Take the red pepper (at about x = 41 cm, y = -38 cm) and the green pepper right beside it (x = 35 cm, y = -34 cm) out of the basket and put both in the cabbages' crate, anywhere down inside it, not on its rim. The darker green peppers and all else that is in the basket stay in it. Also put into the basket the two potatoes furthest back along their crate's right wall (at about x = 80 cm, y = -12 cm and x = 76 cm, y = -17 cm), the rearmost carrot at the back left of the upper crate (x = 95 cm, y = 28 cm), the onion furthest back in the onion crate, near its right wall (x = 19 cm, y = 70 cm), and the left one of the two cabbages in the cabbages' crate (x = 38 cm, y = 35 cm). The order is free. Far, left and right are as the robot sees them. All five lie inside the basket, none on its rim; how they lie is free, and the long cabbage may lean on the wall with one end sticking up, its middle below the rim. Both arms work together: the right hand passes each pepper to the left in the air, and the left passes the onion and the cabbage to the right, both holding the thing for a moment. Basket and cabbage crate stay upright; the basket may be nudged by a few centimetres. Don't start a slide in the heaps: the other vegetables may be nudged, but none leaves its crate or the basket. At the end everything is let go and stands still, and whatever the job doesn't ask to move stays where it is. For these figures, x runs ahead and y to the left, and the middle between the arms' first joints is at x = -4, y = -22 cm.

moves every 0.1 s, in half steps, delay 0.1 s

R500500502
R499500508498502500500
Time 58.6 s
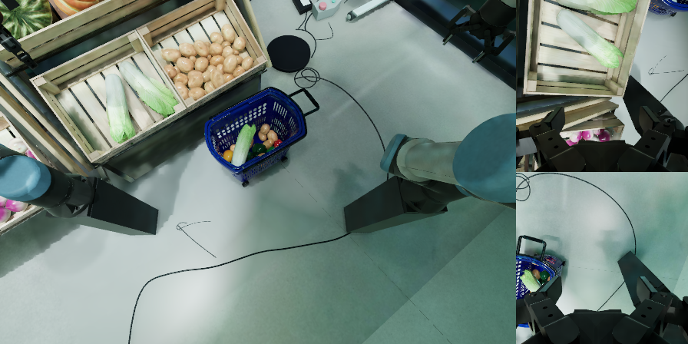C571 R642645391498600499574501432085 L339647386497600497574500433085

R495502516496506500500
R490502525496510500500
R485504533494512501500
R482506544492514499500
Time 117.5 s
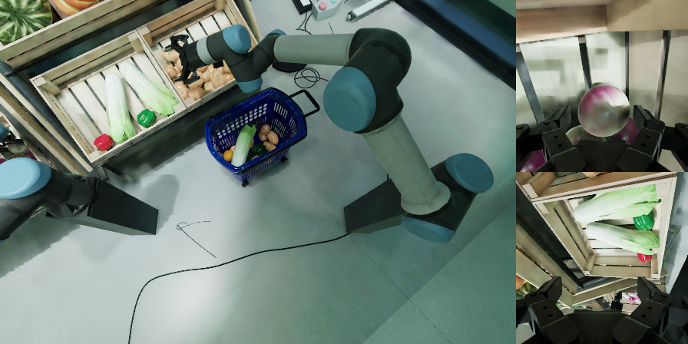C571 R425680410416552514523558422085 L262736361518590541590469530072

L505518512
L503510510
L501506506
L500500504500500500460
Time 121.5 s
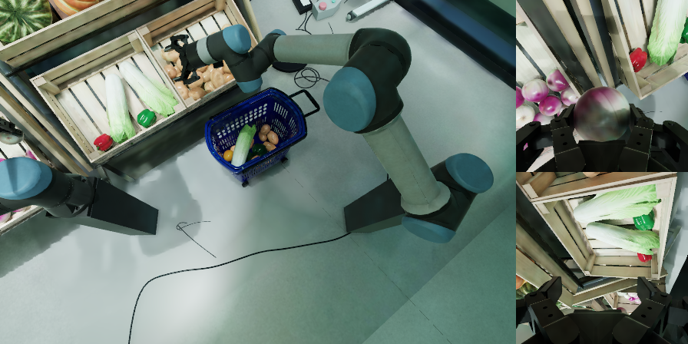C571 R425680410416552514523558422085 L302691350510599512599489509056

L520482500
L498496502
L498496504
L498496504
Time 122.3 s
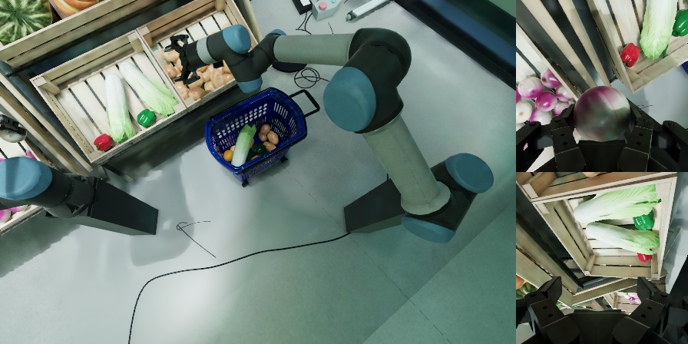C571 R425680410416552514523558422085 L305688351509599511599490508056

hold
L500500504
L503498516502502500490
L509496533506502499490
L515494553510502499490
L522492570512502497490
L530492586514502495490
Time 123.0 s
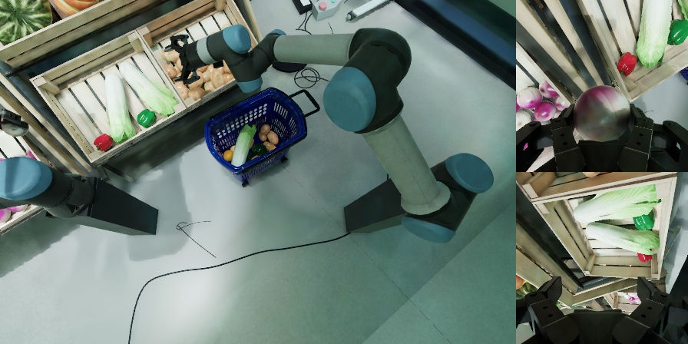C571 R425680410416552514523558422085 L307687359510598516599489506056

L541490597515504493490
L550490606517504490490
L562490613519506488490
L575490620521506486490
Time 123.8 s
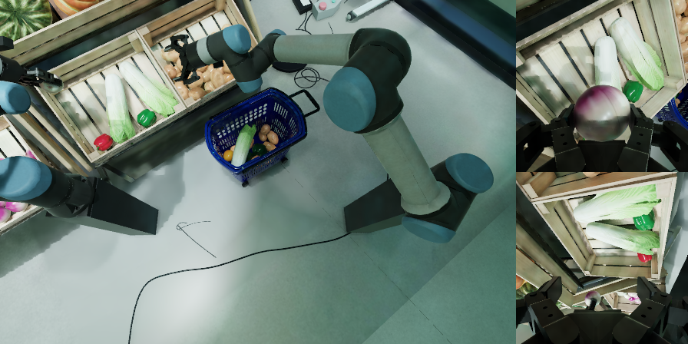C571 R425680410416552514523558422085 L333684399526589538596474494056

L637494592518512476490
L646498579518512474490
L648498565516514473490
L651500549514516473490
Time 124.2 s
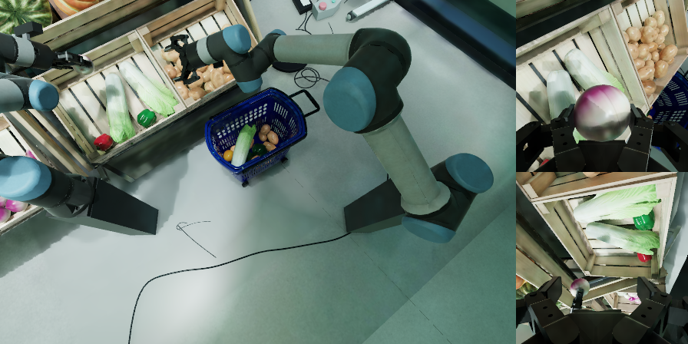C571 R425680410416552514523558422085 L358683415543578545590460483056

L652502535512516473490
L648504519510516473490
L643506507508516473490
L634506494506518473490
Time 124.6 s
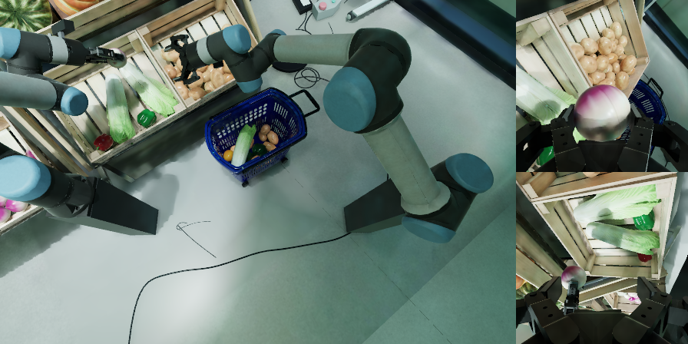C571 R425680410416552514523558422085 L386683420560566545580447471056

L625508483504518476490
L612508476502516478490
L598510471502514480490
L584510471500514482490
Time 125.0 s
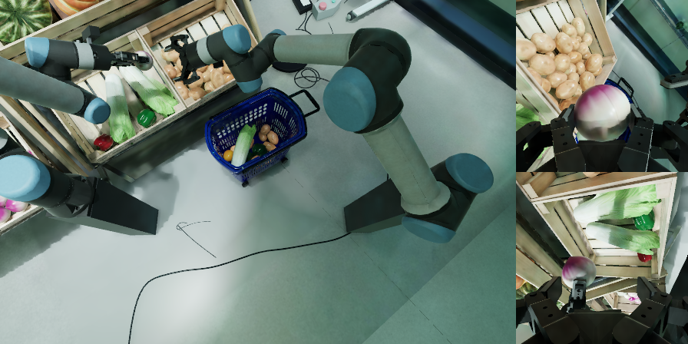C571 R425680410416552514523558422085 L407684417573555540568437462056

L570508470501512484490
L556506473499510488490
L540506476499508490490
L525504486499506494490
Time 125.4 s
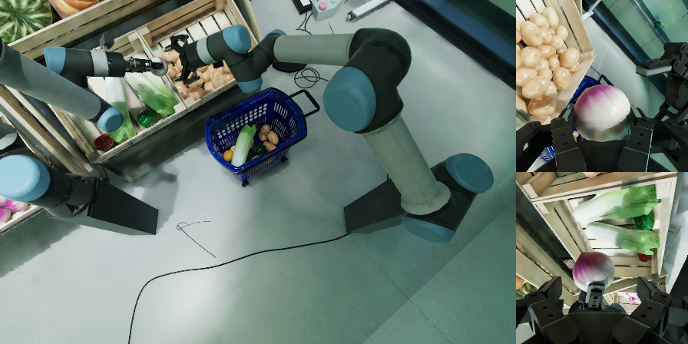C571 R425680410416552514523558422085 L417685412580549534559431458056

L511502493
L504502498
hold
hold
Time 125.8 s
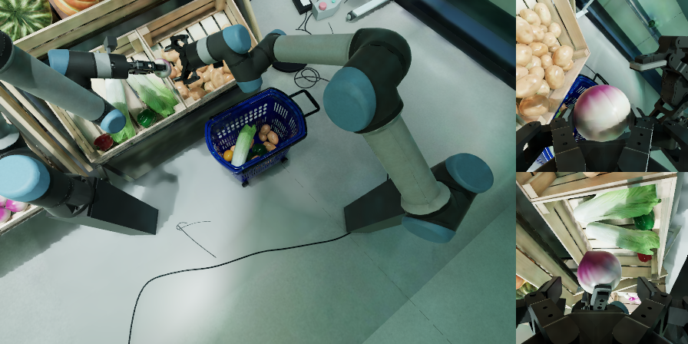C571 R425680410416552514523558422085 L419686411581547534558431457056

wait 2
R506496497488504499500
R519486492468512497500
R523482490459516496500
R517486492474510498500
R506494497492504501500
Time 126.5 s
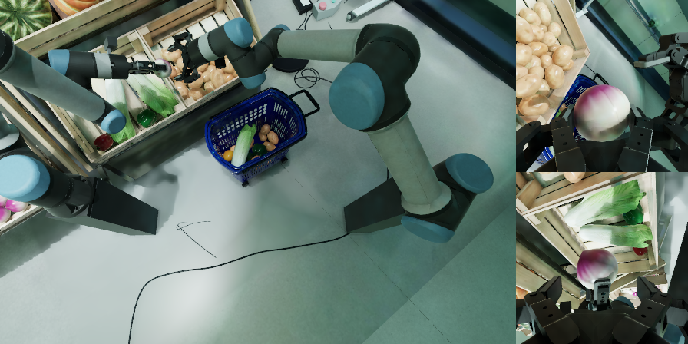C571 R428678409418556510518542411085 L419686411581547533558431457056

hold
hold
hold
hold
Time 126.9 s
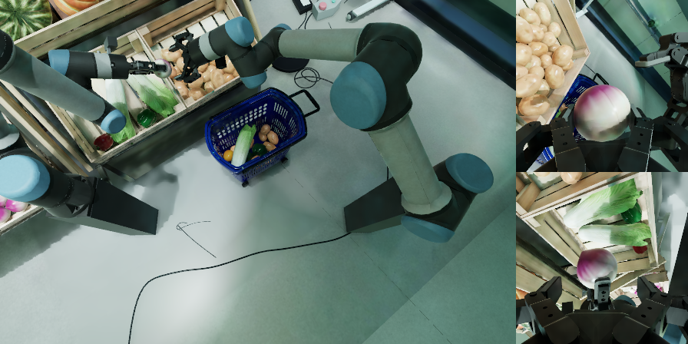C571 R428677409418556510517542411085 L419686411581547533558431457056

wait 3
L518488496
L536476495
L552464493
L554462497
L550464498
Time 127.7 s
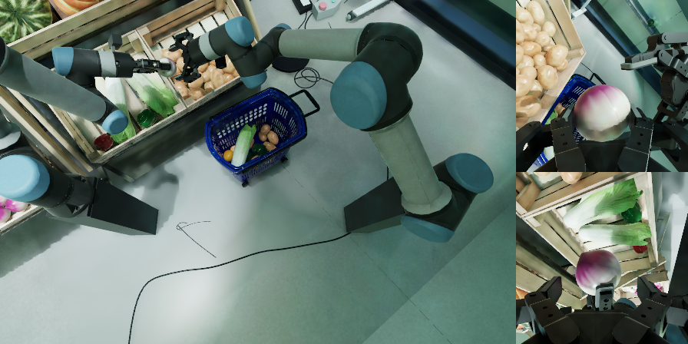C571 R428677409418556510517542411085 L426681410581548533558431457056

L542468498
L530474499
L522478500
L512486501
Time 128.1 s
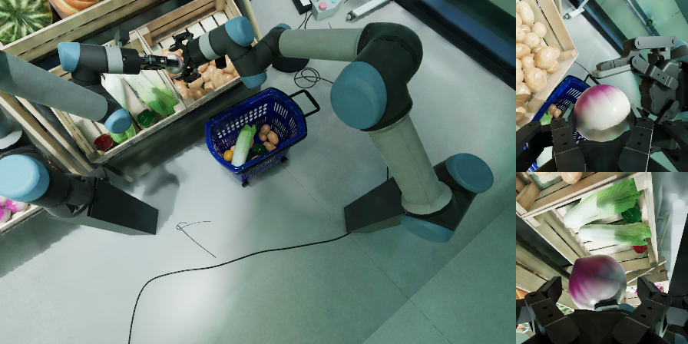C571 R428677409418556510517542411085 L432677409581548533558431457056

L504490502
L500494504
L500494504
L500494504
L500494504
L500496502
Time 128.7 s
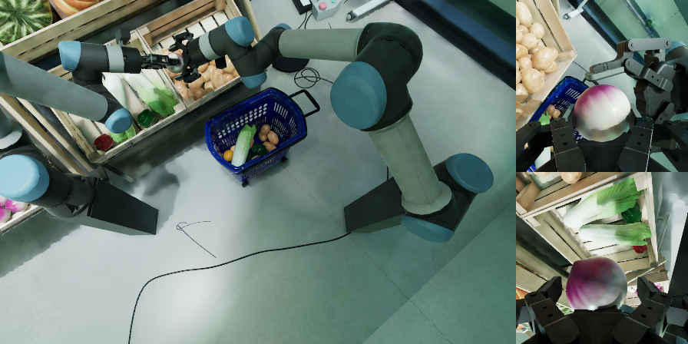C571 R428677409418556510517542411085 L433677409581548533558431457056

hold
hold
R500500500500500500460
R500500500500500500460
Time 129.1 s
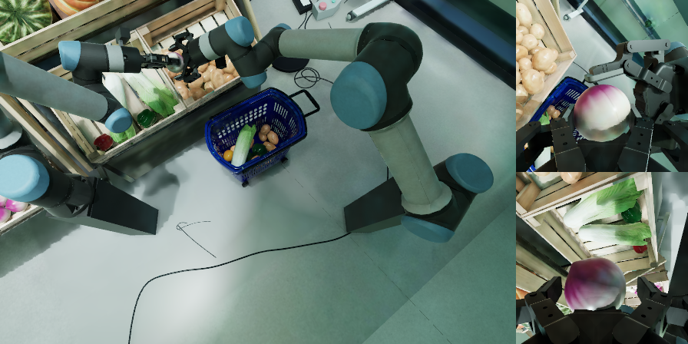C571 R428677409418556510517542411085 L433676409581547533558431457056

R500500500500500500460
R500500500500500500460
R498504496498498498460
R498504496498498498460
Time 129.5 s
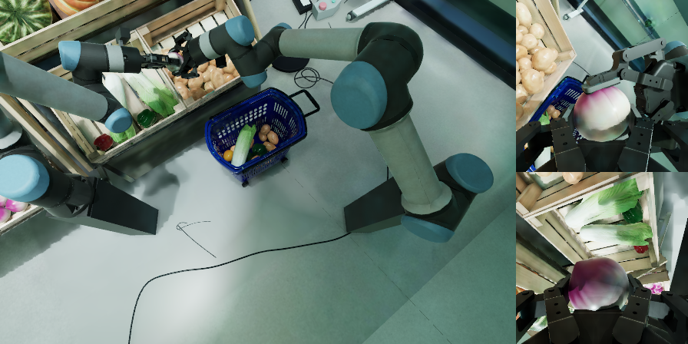C571 R429677409418556511517542411056 L433676409581548533558431457056

R498504496498498500460
R498504496
R498504496
R498504496
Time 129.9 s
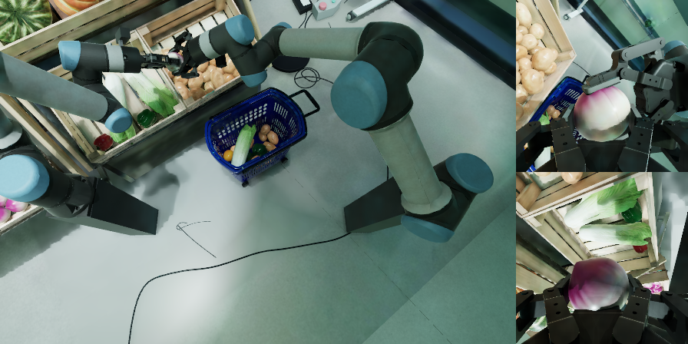C571 R428677409418556510517542411056 L433676409582548533558431457056

R498504496
R498504496
R498504496
R498504496
R498504496
R498504496
R498504496
R498504496
R498504496
R498504496 L498498502500498500529
R498504496 L498498500500498500529
R498504496 L492494499500500500529
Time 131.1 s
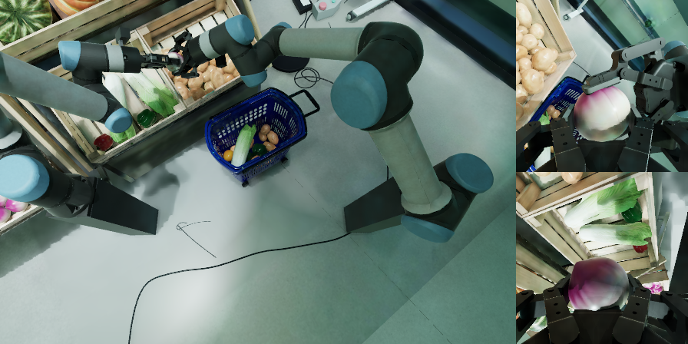C571 R428677409417556510517542411056 L433676409581548534558431458064

R498506496 L485490493500500500521
R498506498 L465474485500500500509
R500504498 L448462477
L431450470
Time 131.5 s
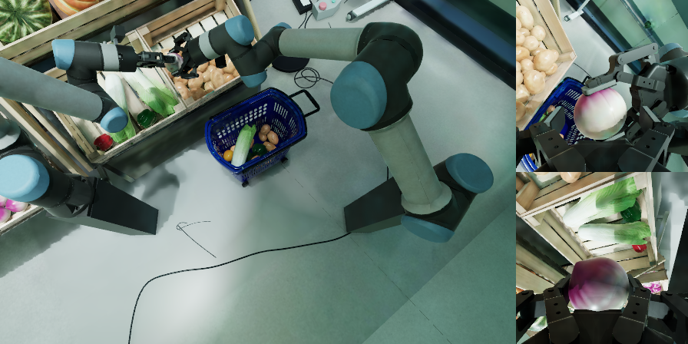C571 R428677409417556509518541411056 L428672407581547534558431457085

L425446466
L431452472
L444460475
L471482487
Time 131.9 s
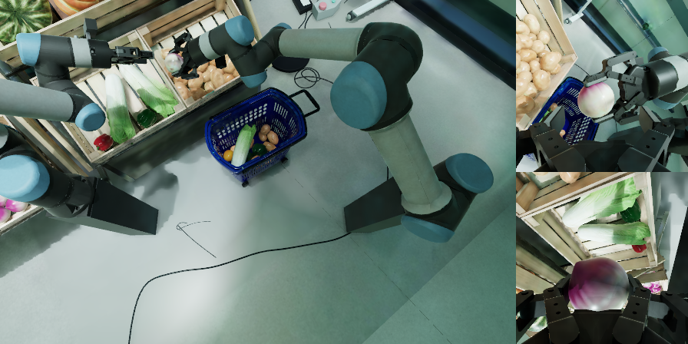C571 R428677409417556509518541411056 L416662402581547534558431457085

L487496491
L498506498
L498504498
L498504498
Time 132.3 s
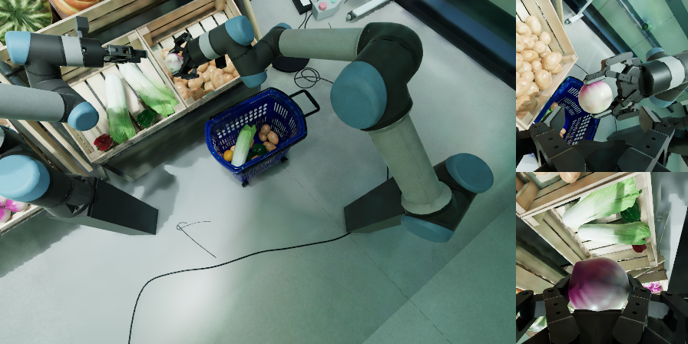C571 R428677409417556509518541411056 L414661401581547534558431457085

L498504498
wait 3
R505520508495506494490
R524572526484518481490
R554646547471538462490
R596712560459556445490
R642756560454572430490
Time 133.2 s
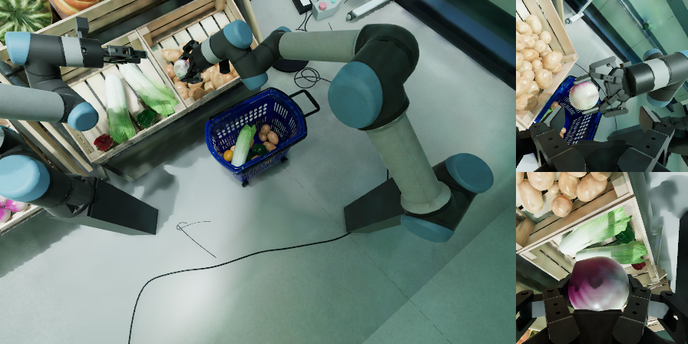C571 R437699415433572515506525403056 L414662401581547534558431457085

R605672535470548452490
R633676524473552446490
R670688513474560434490
R652662511479552442490
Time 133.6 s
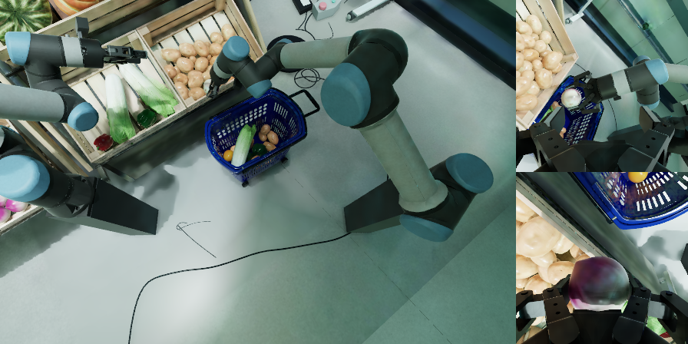C571 R462736421472595516474508404056 L414662401581547534558431457085

R656634498485546443490
R672626489489546441490
R713640483491554426490
R669592483497538440490
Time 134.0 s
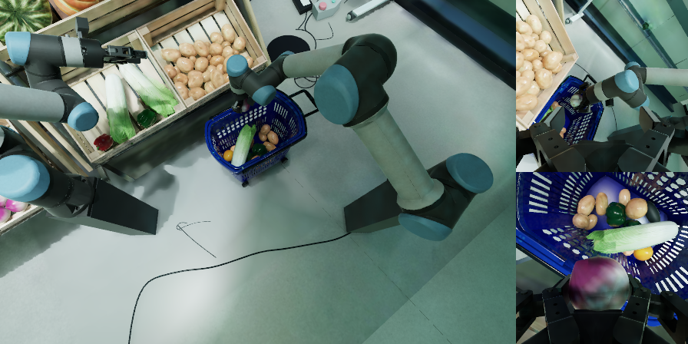C571 R494761420515598510450516415056 L414662401581547534558431457085

R607552486499522462490
R550522494498510482490
R514506499
R504502500
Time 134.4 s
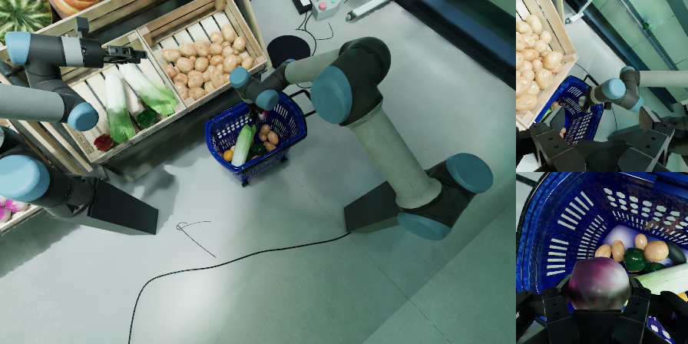C571 R507767418531595508446524419056 L414662401581547534558431457085

R504502500
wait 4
R502516500500502498490
R508558501495504492490
R516616499493508485490
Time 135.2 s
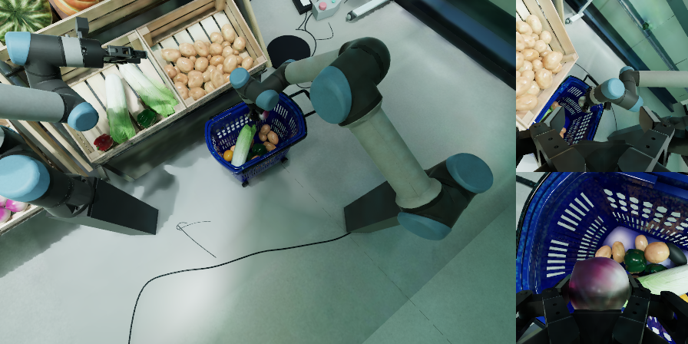C571 R508770418533594506446525420056 L414662401581547534558431457085

R529668491488510479490
R544704480488514475490
R559718467485514471490
R570716456485512471490
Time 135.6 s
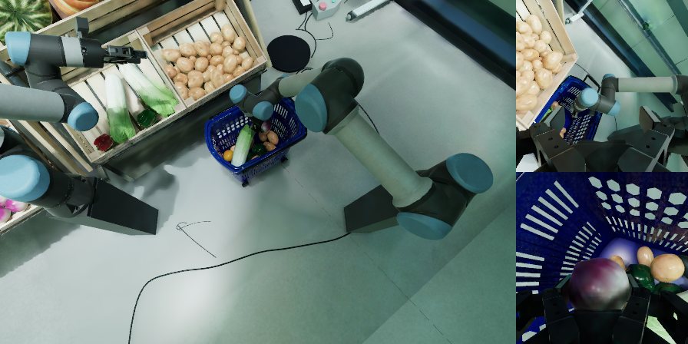C571 R515805415547588496443527422056 L414662401581547534558431457085

R572692449488510473490
R566654452490508479490
R543596468495506486490
R521542486497502494490
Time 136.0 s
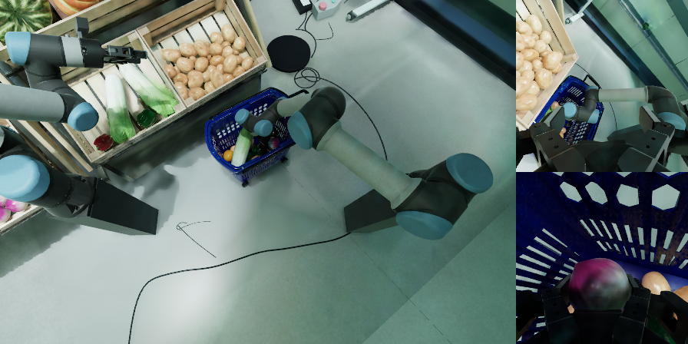C571 R527834406559580487443530423056 L414662401581547534558431457085

R504508498
hold
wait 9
R500510500
R504522498
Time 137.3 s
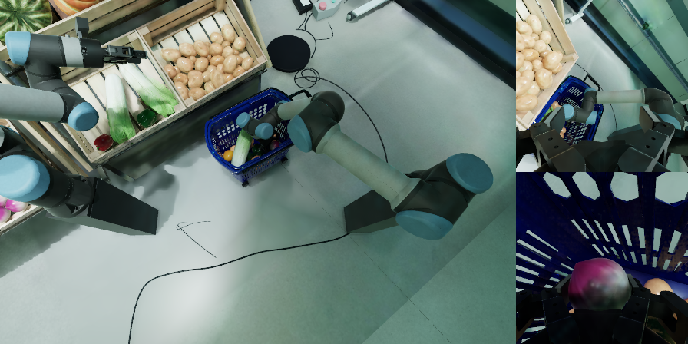C571 R528836406560579487443530423056 L414662401581547534558431457085

R508532495
R509534493
R511536493
R511536493
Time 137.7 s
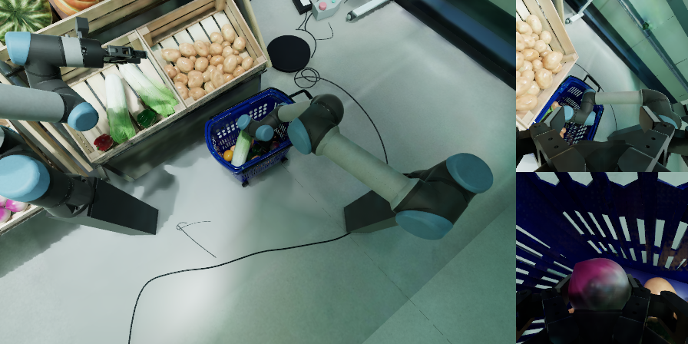C571 R529841405559579487443530423056 L414662401581547534558431457085

R514534495
R512534495
R513536493
R513536491
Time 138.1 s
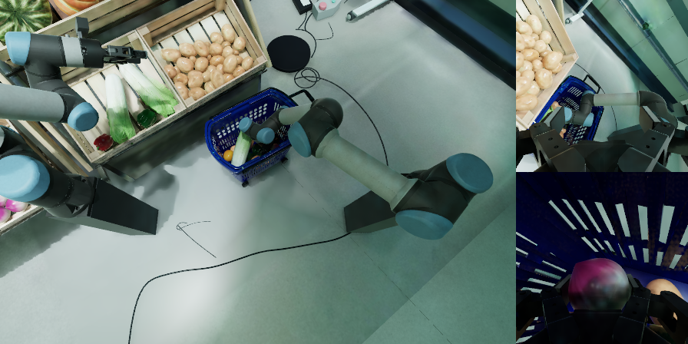C571 R530846405559579487443530423056 L414662401581547534558431457085

R511526493
R510524495
R510524495
R510518495500500500517
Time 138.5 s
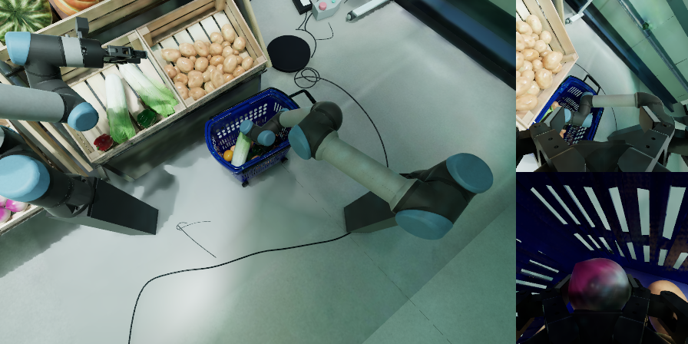C571 R531850404559579487443530423056 L414662401581547534558431457085

R508508495500500500517
R506502497500500500517
R504498500500500500515
R493468507
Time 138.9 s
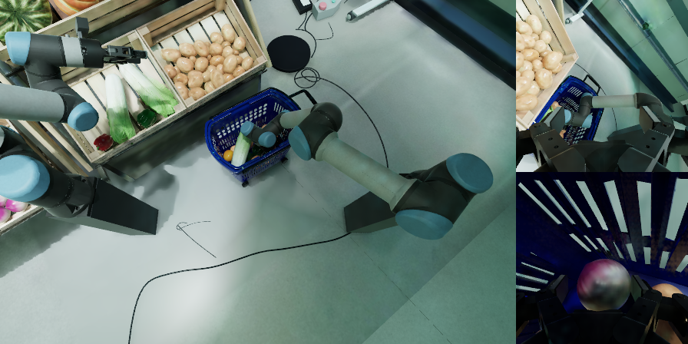C571 R532851403559579487443530423073 L414662401581547534558431457085

R485438509
R477408514500500500512
R477400512500500500512
R485384509500500500512
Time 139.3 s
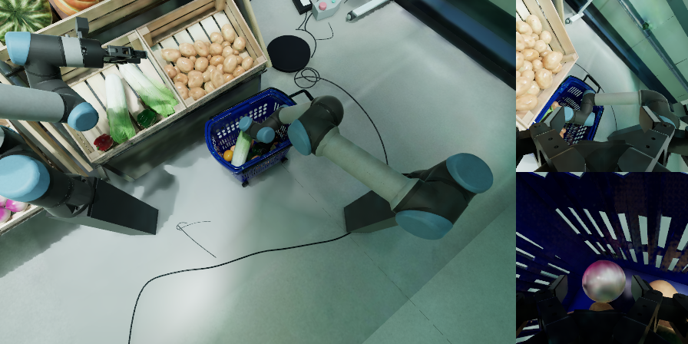C571 R529838405559579487443530423083 L414662401581547534558431457085

R492374505
R498366500
R498366500
R498366500
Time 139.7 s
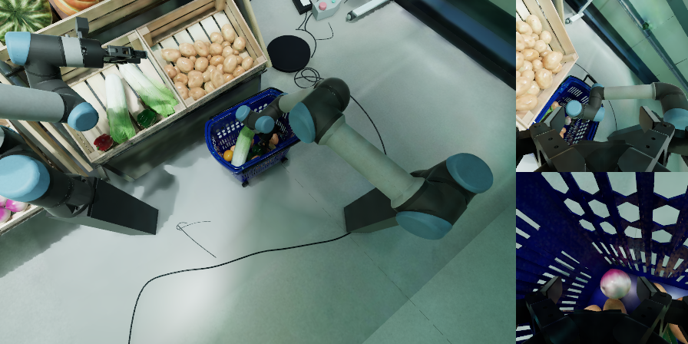C571 R528815406559579487443530423084 L414662401581547534558431457085

R500366498
R496366500498502502500
R494366501498504504500
R482370504499508514500
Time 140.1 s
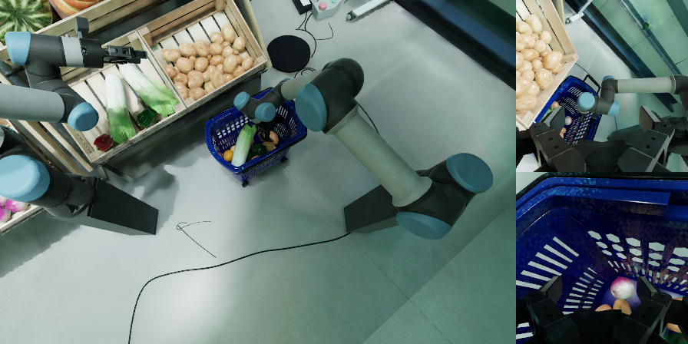C571 R527790406558580486442529424084 L414662401581547534558431457085

R474372506502512522500
R461382510501516534500
R457392512501520538500
R453400512502520542500
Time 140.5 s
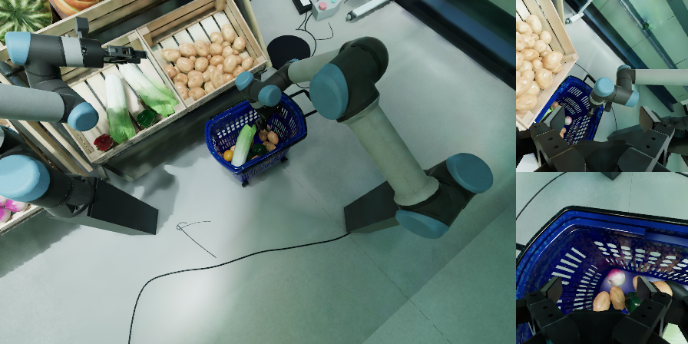C571 R521769408541589482431518430084 L414662401581547534558431457085

R455402514502522540500
R453402514502520540500
R453402514502522540500
R453402514502520540500
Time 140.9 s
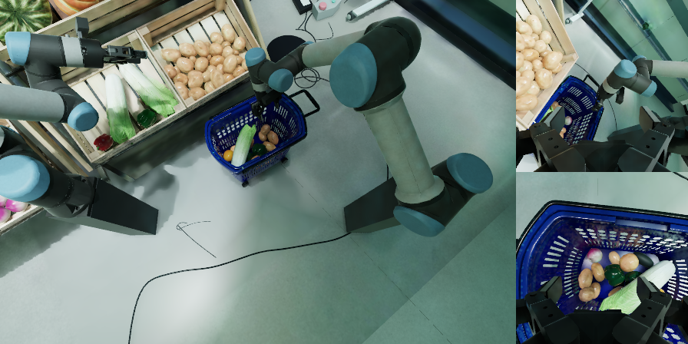C571 R512751410515597480420500440084 L414662401581547534558431457085

R455402514502522540500
R455400514502520540500
R455400514502522540500
R453400514502520540500
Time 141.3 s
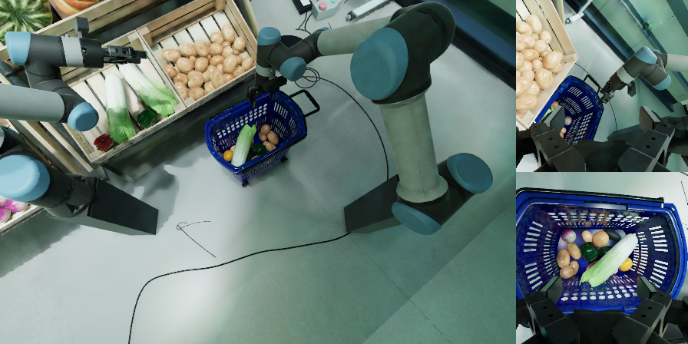C571 R504733413487597481416479450084 L414662401581547534558431457085

R453402514502522540500
R453400514502520540500
R455400514502522540500
R455400514502520540500
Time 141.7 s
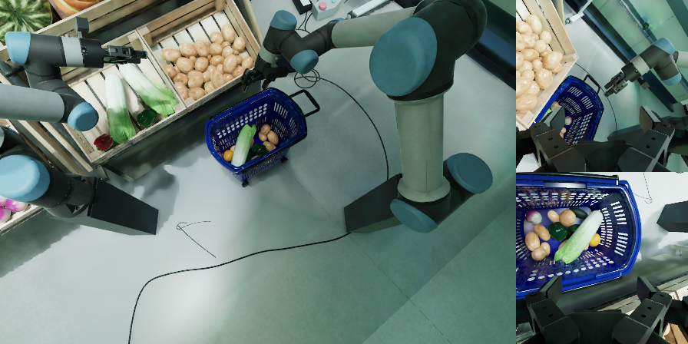C571 R495715415461591485418458461084 L414662401581547534558431457085

R455402514502522540500
R455400516502520540500
R455400514502522540500
R455400514502520540500
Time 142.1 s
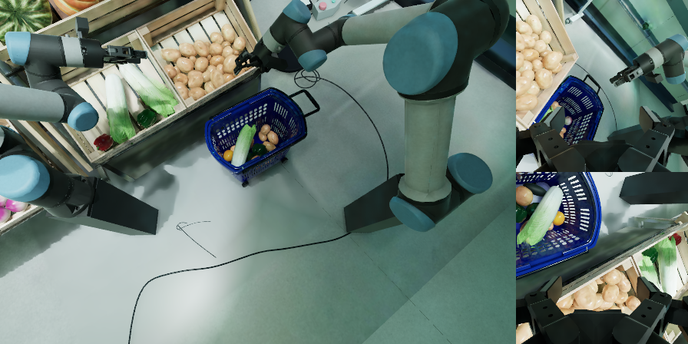C571 R486697418437578493427438471084 L414662401581547534558431457085

R455400514500522540500
R461410513499518536500
R467420511501516532500
R482456506502510518500
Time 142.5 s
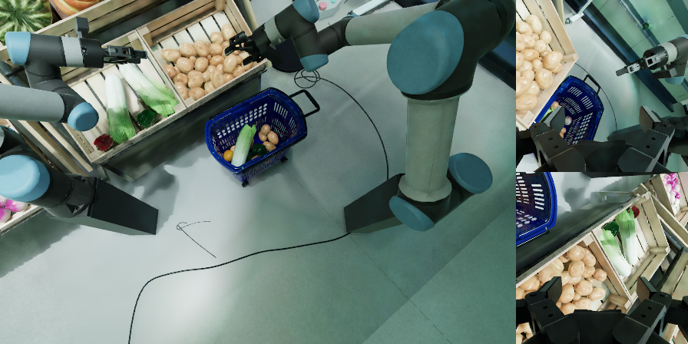C571 R478680421421561502440423478084 L414662401581547534558431457085

R494484503499504508500
R500506498
R500506498
R500506500
